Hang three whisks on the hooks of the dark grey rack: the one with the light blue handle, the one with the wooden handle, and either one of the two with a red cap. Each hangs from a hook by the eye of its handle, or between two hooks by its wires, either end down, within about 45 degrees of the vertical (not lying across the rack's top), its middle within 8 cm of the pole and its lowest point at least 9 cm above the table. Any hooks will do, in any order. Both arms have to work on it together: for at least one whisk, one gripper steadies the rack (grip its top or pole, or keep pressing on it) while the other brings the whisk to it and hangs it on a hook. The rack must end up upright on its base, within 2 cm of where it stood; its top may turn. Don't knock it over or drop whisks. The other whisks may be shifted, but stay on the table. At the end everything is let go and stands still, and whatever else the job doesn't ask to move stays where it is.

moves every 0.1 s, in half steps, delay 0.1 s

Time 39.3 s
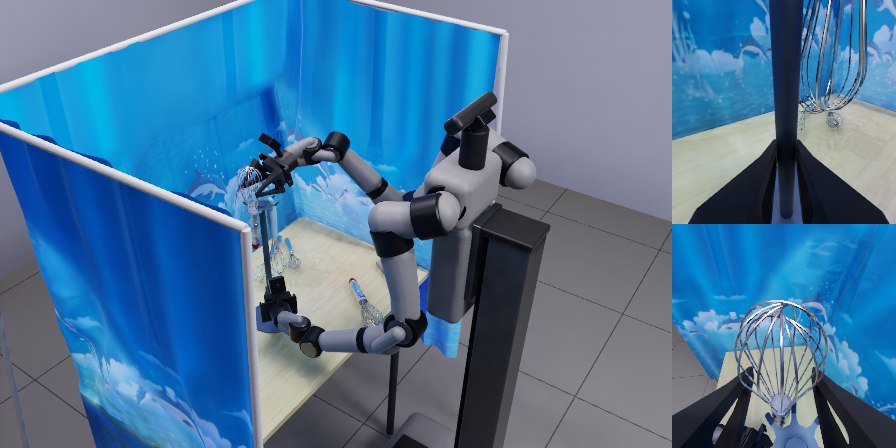C535 R443727617431527433430497571054e552757642 L450815631465500594594497535017e538777550

R502526506
R502524506
R501524504
R501526504
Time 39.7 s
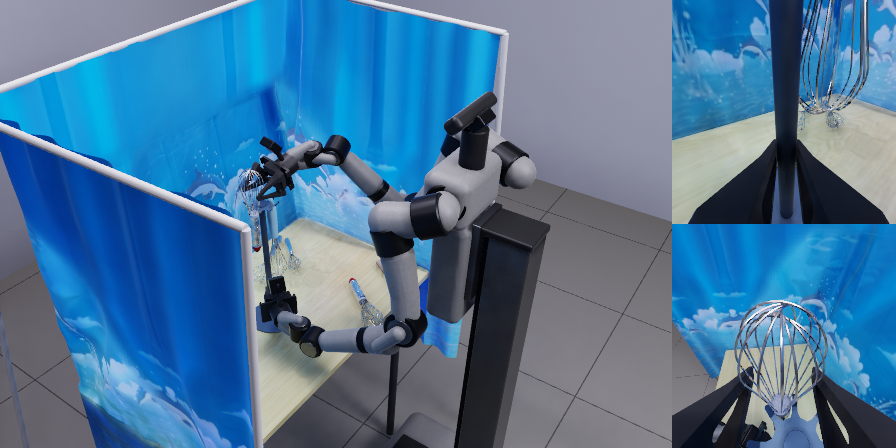C535 R443730618431527433430497571054e553758641 L450815631465500594594497535017e538777550

R499524506
R499520506
R499514506
R499514506
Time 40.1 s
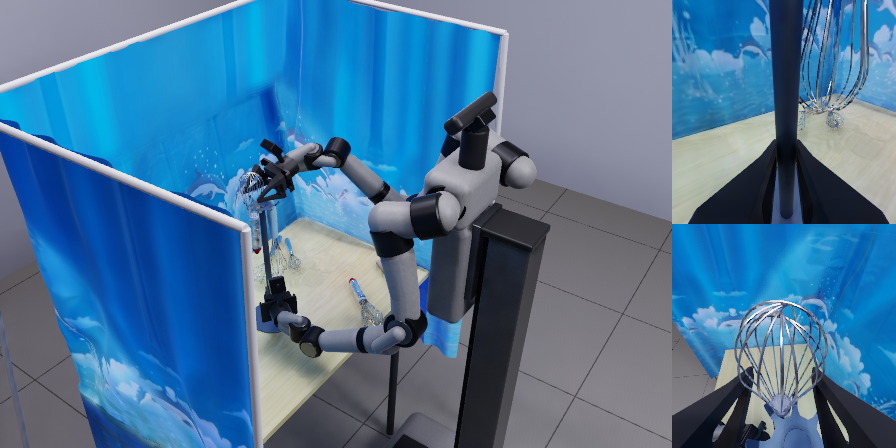C535 R443731618431526432429497571054e554759641 L450815631465500594594497535017e538777550

R499514506
R499514506
R499516506
R501514504
R501514504
R501514504
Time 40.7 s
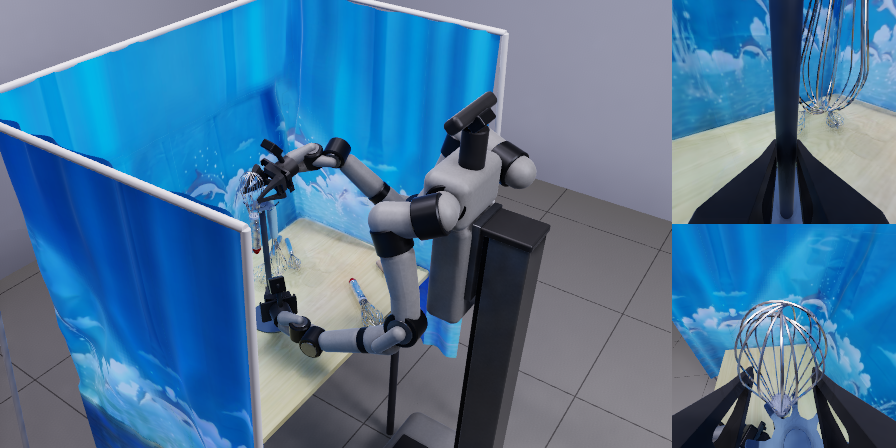C535 R443731618431526432429497571054e554759641 L450815631465500594594497535017e538777550

R500512503
R500510503
R500510503
R501500504
R501492504
R502492509
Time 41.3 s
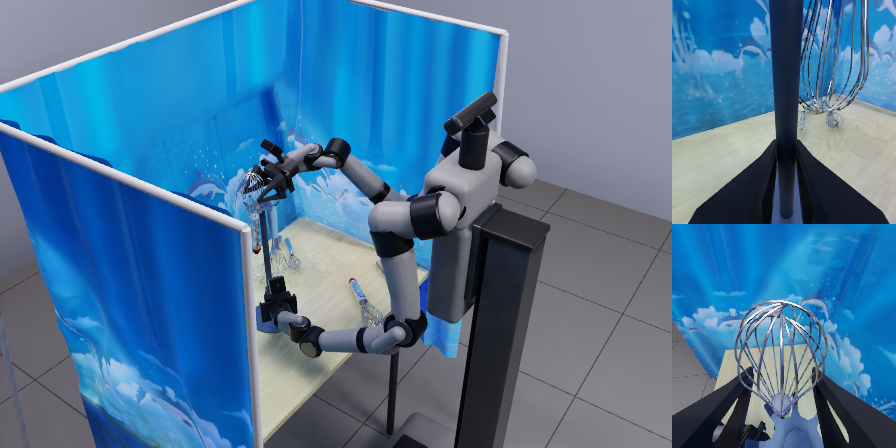C535 R443731618431526432429497571054e554759641 L450815631465500594594497535017e538777550

R504492512
R503500510
R500506510
R500510510
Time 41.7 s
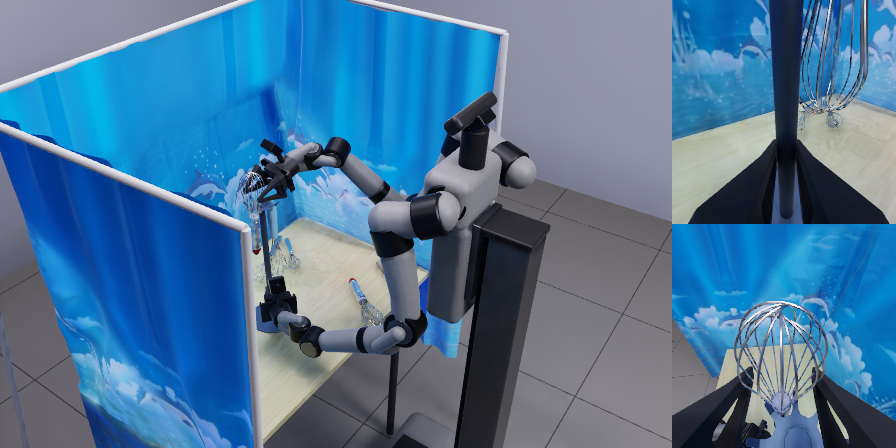C535 R444731618432526432429498570054e554759642 L450815631465500594594497535017e538777550

R502510509
R502510509
R502510509
R502510509
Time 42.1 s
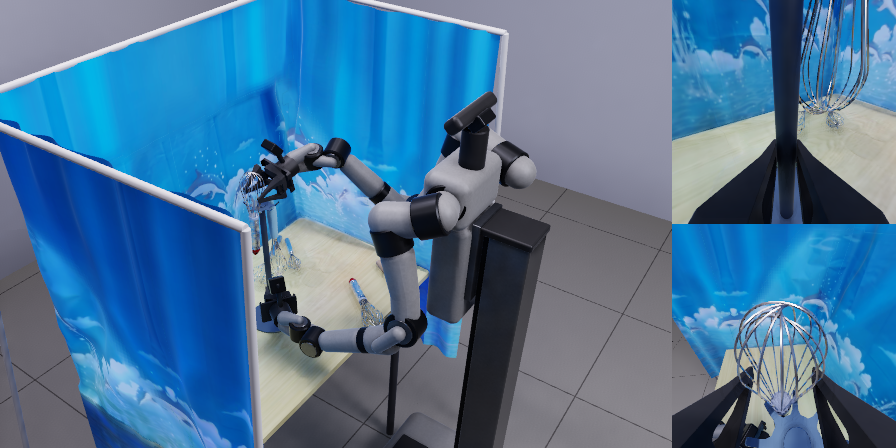C535 R444731618432526432429497570054e554759641 L450815631465500594594497535017e538777550

R502510509
R502510509
R502508509
R502508509
R502510509
R502504509
R502498509
R502496509
R500494510
R500494510
R500494507
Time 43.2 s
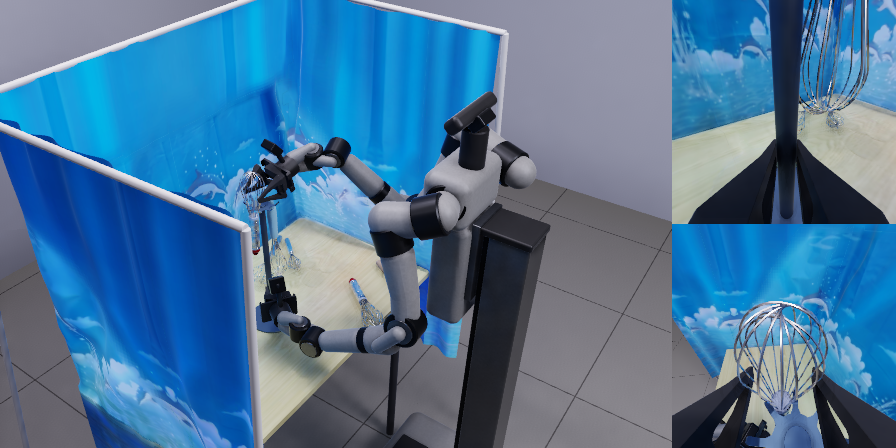C535 R444731618432526432429498570054e554759642 L450815631465500594594497535017e538777550

R500496507
R499494508
R500494507
R499496506
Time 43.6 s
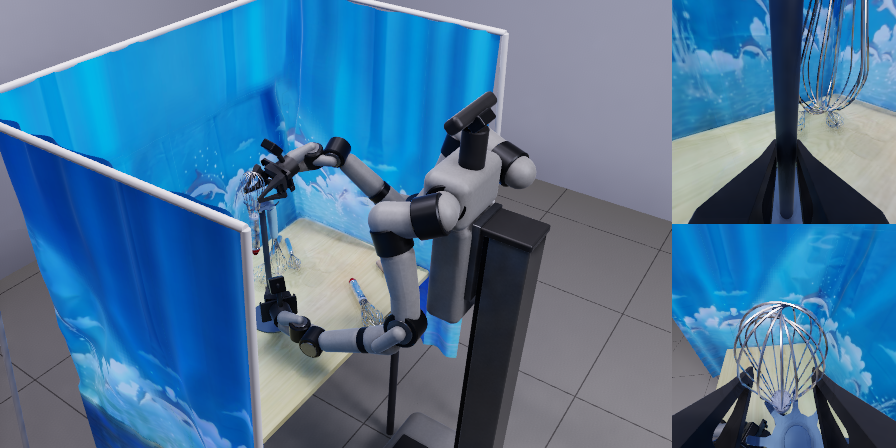C535 R444731618432527432429498571054e554759642 L450815631465500594594497535017e538777550

R499498506
R500498503
hold
hold
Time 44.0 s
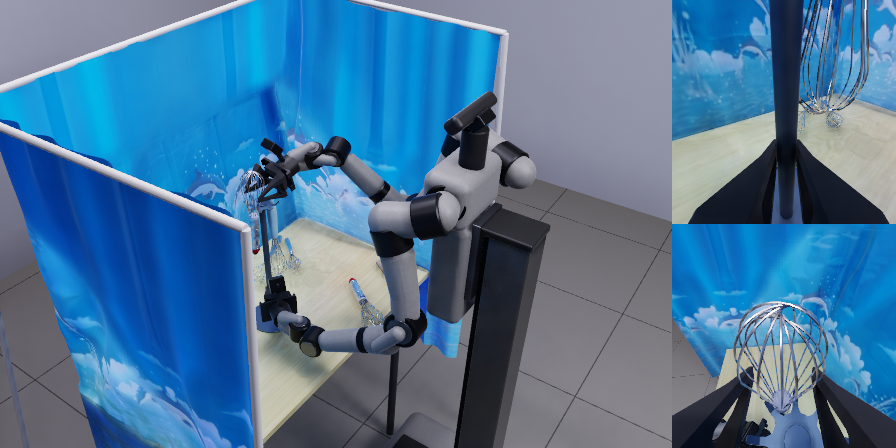C535 R444731619432527432429498571054e554759642 L450815631465500594594497535017e538777550

hold
R500498500
R500496500
R499494498
R499494498
R499494498
R500496497
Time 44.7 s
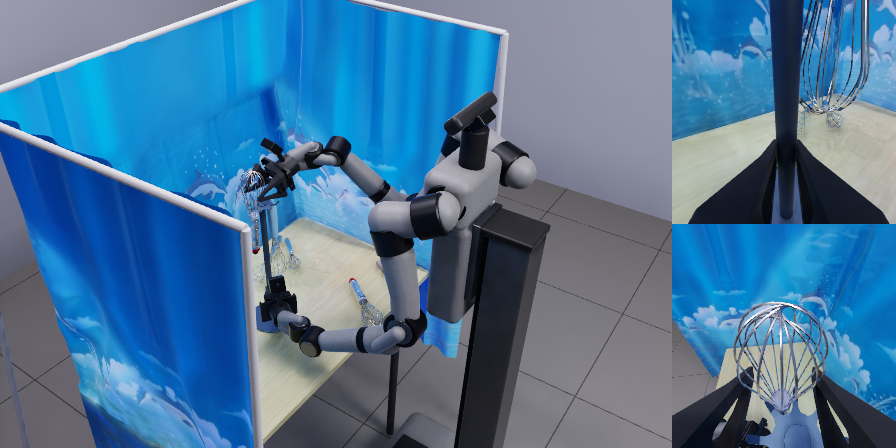C535 R444731619431527433430498571054e554758642 L450815631466500594594498534017e538777550

R500494497
R500494497
R500496497
R500496497
R499496498
R500496497
hold
R499496498
R499494498
R499494498501498502519
R500496497501498502519
R500498497500498500517
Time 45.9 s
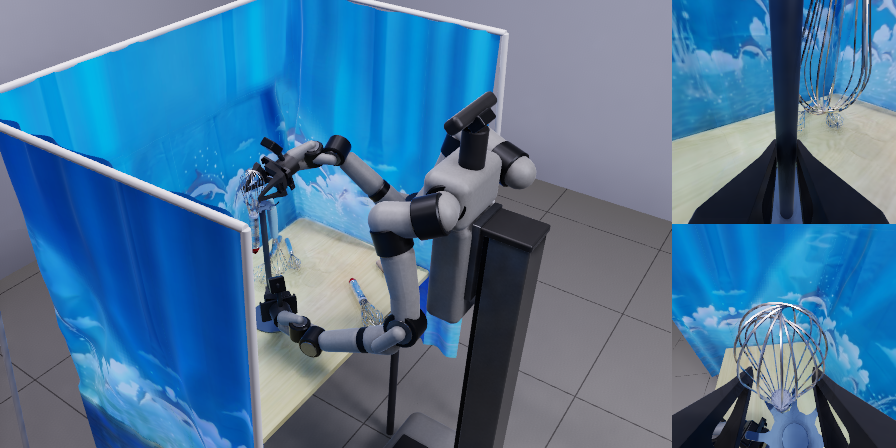C535 R444731619431527433430498571069e554758642 L450815631465500594594497534017e538777550

hold
hold
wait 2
R513498511
R525498524
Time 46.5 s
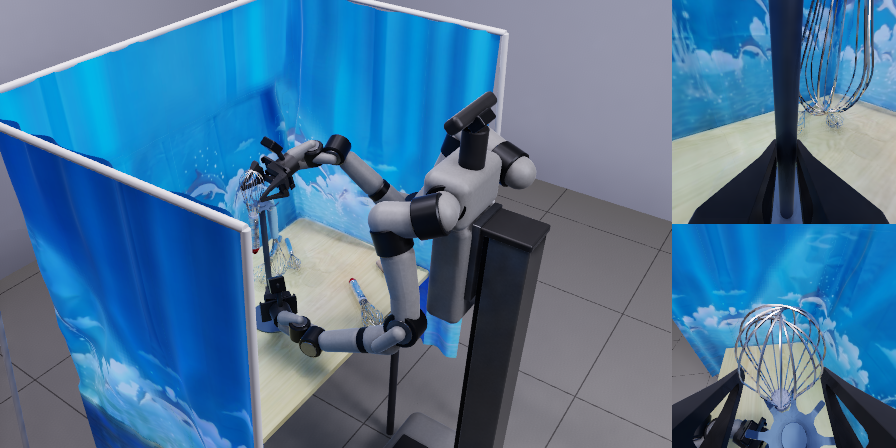C535 R444730620432527432429498570071e554758643 L450815631465500594594497534017e538777550

R538498539
R542502536
R536502533
R524506519
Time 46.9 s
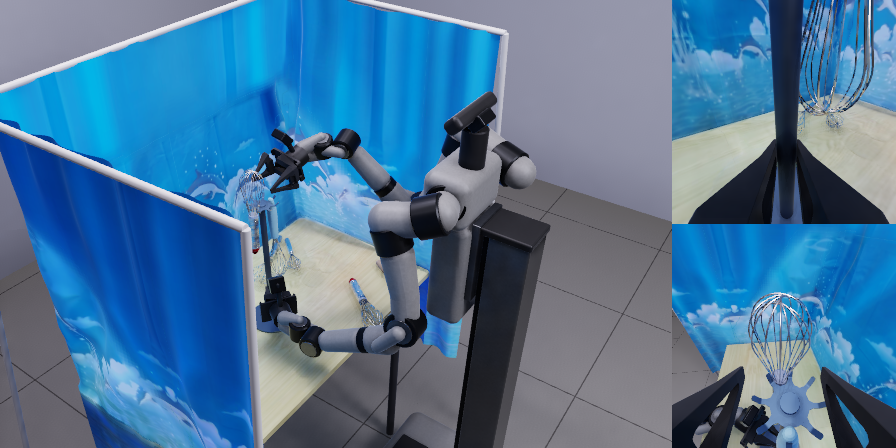C535 R451728627431527433429496571071e558760646 L450815631465500594594497534017e538777550

R521504515
R519502513
R519500516
R515502511
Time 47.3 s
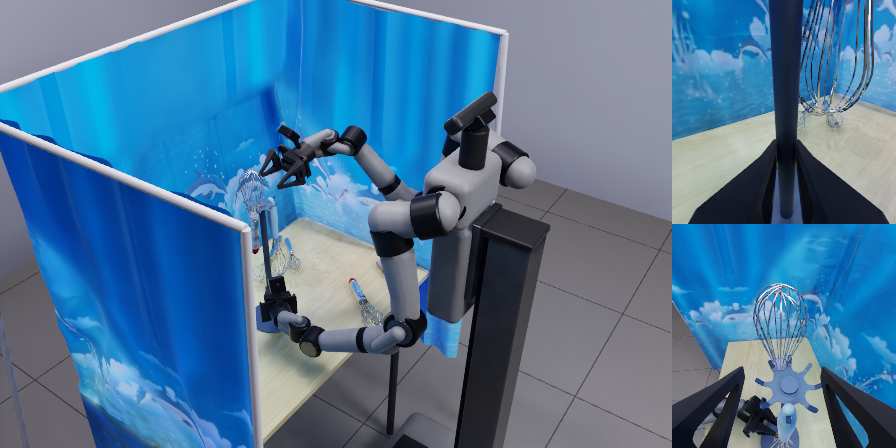C535 R455728631431527433429496571071e560760648 L450815631465500594594497534017e538777550

R514502509
R513502508
R513502508
R513502508
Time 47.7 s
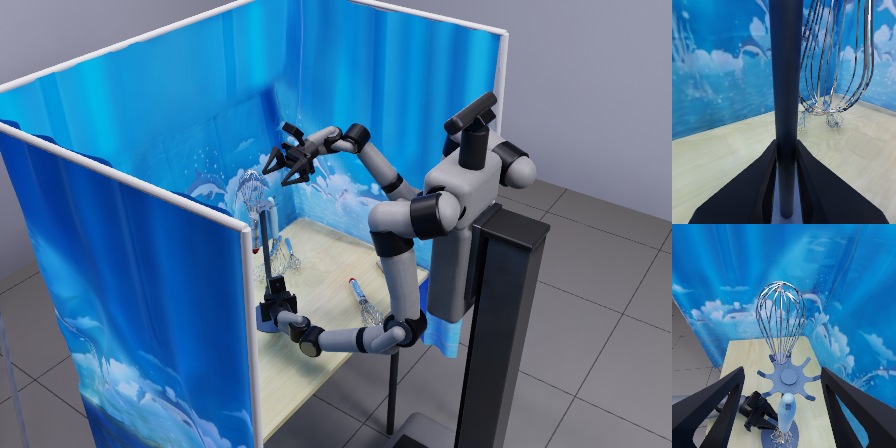C535 R456727633431527433429496571071e561761649 L450815631465500594594497534017e538777550

R511504505
R506504501
R503504498
R503504498
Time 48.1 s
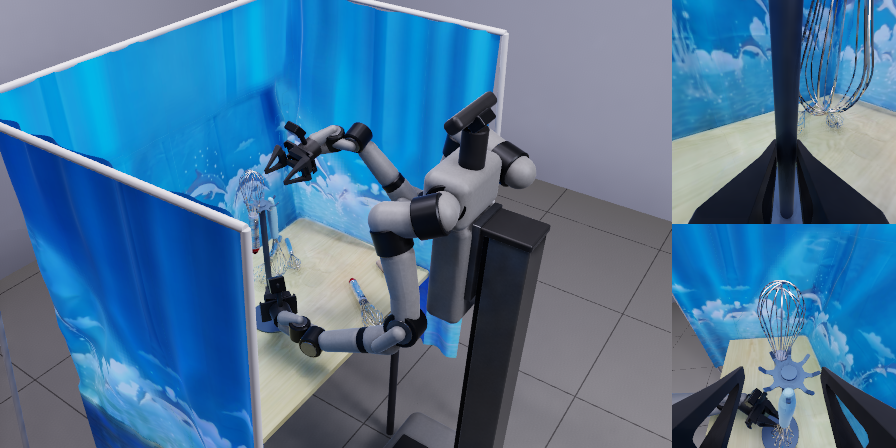C535 R458727634431527433429497571071e562761649 L450815631465500594594497534017e538777550

R503504498
R504504499
R503504500
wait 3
R500502503e502502499
R499506508504502502500e505504496
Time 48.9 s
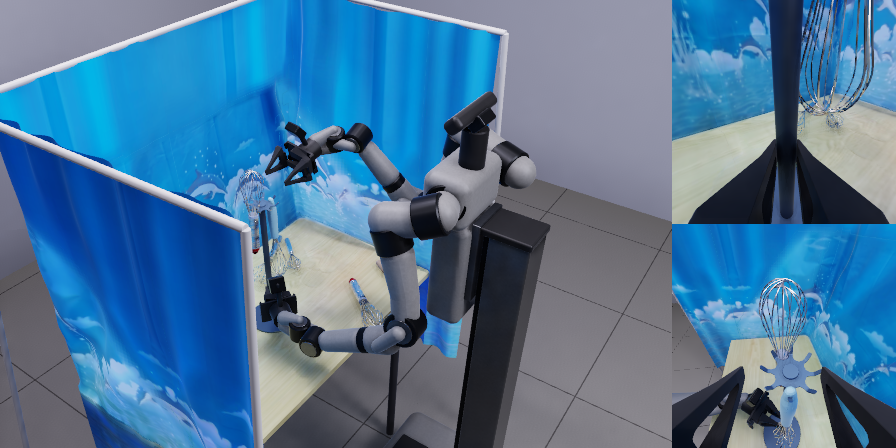C535 R458727634432527432429498570071e562762649 L450815631465500594594497534017e538777550

R499512518508506507500e511510495
R500518530513508508500e517514493
R501526542517510510500e521516492
R503530548523510511500e526518491
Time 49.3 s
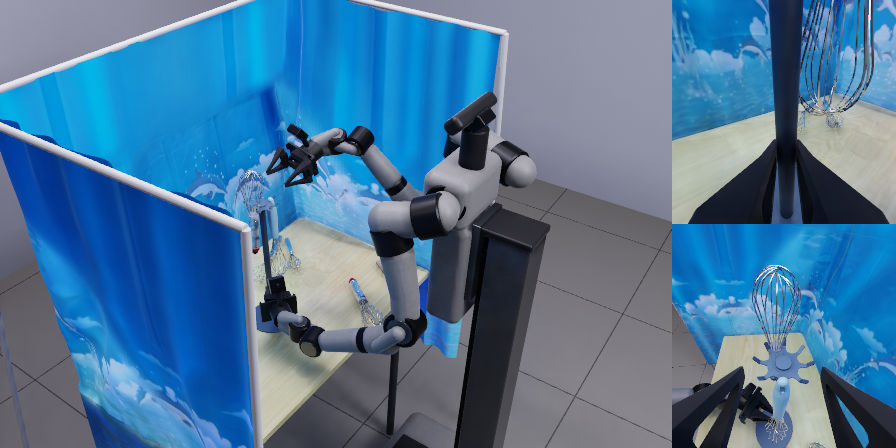C535 R458730639427528437432489573071e565764648 L450815631465500594594497534017e538777550

R508540548527510510500e531522488
R513548552530510510500e534524485
R519556553533510508500e539526482
R525566551538508504500e542526479
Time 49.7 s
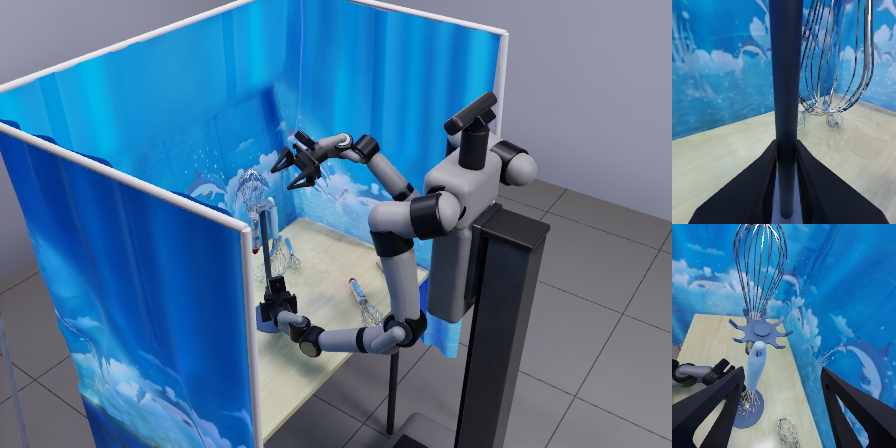C535 R460740650421535449439469573071e572768645 L450815631465500594594497534017e538777550

R531570546541506502500e543524478
R538578544546504499500e547524476
R544586540548500495500e550522473
R550592535550498491500e552522472
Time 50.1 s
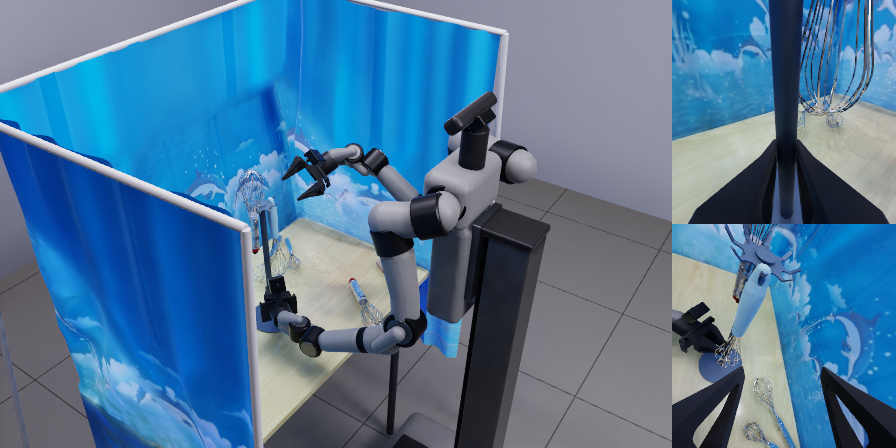C535 R468755659420548465441446561071e581773640 L450815631465500594594497534017e538777550

R557598530552494487500e553520471
R565604522550490481500e555516470
R572608517549488476500e555514467
R577608510550484473500e555512467
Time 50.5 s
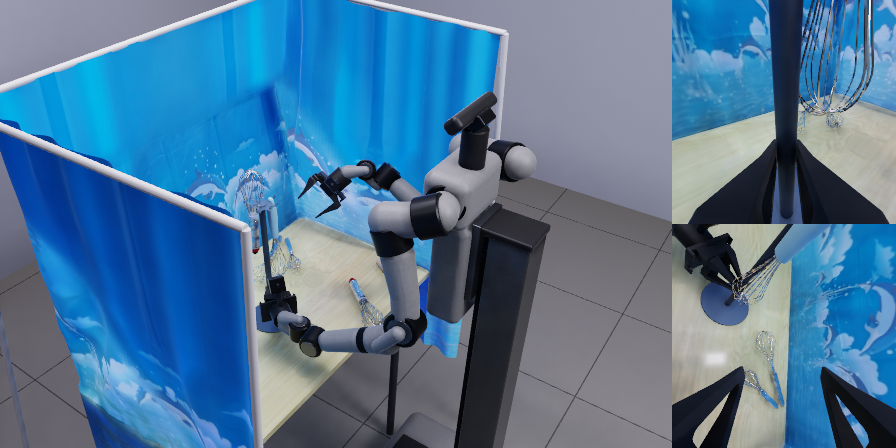C535 R480775664428567482431436534071e591776634 L450815631465500594594497534017e538777550

R582610507548482470500e554508465
R587608503544480468500e552506467
R592604500540478466500e551502468
R596596499538476464500e549500469
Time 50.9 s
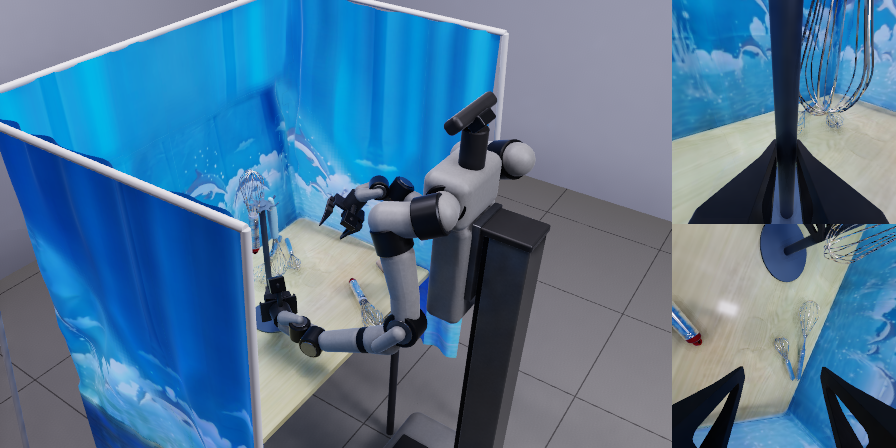C535 R498797666447584497415447504071e602778628 L450815631465500594594497534017e538777550

R598588498536474464500e546498471
R596582496531474465500e543496474
R592572494527476465500e538496474
R587562493524478468500e535494477
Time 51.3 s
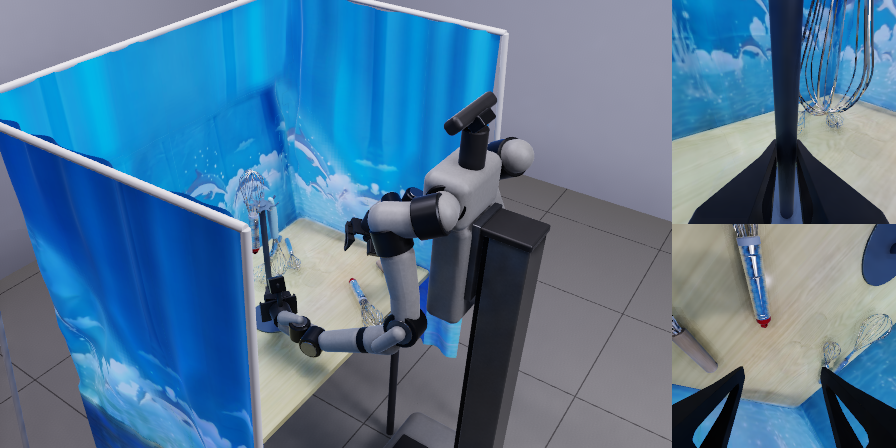C535 R517814665468594510407471478071e610777623 L450815631465500594594497534017e538777550

R579550496519480471500e530494480
R569540499514482475500e524494485
R554530500512484479500e518496487
R540522500509488486500e515496489
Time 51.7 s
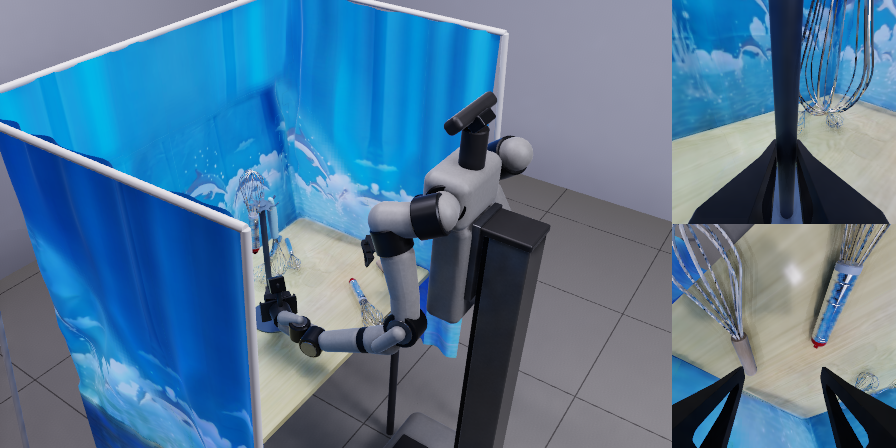C535 R531822664483597517407491463071e616777619 L450815631465500594594497534017e538777550

R526512501507494492500e510498493
R511504502505498496500e505498496
hold
hold
